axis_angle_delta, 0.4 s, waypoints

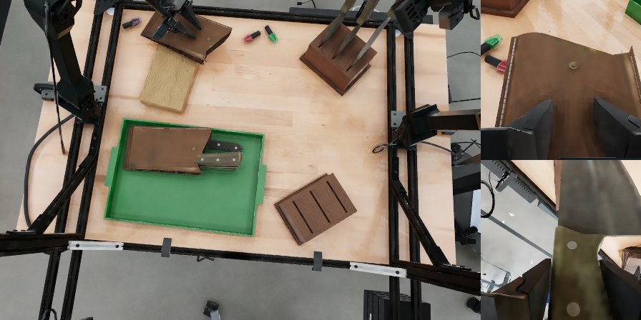R 218 -315 316, 34 39 -86, -77 63 -2, 33. L 245 164 95, -35 -76 -55, -91 42 1, 28. Camera -298 0 967, 20 1 -98, 8 -100 1

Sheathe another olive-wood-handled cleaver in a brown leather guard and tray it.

right position: -0.9 0.6 1.5; rotation: 0.30 -0.17 0.94 4.8; gripper: 0.0
left position: 0.0 0.0 0.0; rotation: -0.84 -0.41 0.35 0.1; gripper: 2.8
